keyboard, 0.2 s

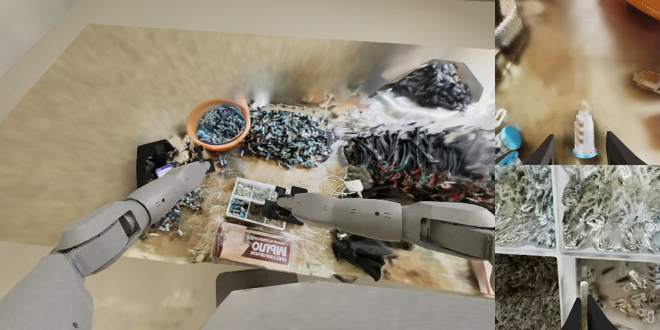R 101 886 234, -15 98 15, 95 18 -25, 4. L -213 907 474, -8 88 46, 97 -4 26, 36. Base. Head -6 62. Camera 931, 0 88 47, 100 0 0

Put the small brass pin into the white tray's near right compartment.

R> a1 f7 x4 L> f4 w1
